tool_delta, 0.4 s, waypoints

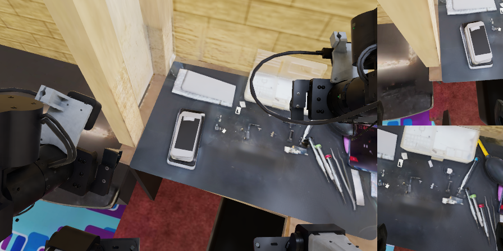R 244 468 254, 2 92 39, 100 1 -6, 98. L -164 440 166, 19 78 60, 94 4 -35, 98. Camera 703, 0 91 42, 100 0 0

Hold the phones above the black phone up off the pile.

R456464547494498512500 L508593592500456501500
